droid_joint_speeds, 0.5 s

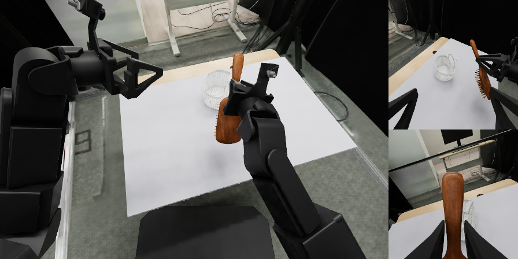R joints -1 4 29 -115 -9 -29 32, 545 -81 229, 97 14 -21, 8 -96 -25, 26. L joints 16 -26 -5 120 61 -13 -68, 516 135 323, 55 -73 -39, -73 -66 19, 99. Torso joints 120. Base. Camera 217 25 572, 49 2 -87, 0 -100 -2

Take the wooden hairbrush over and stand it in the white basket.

[0.00, 0.11, 0.08, 0.19, -0.23, 0.40, -0.77, 1.00, 0.17, 0.07, -0.20, -0.09, 0.00, 0.03, 0.00, 0.01, 0.000, 0.000, 0.000, 0.000]
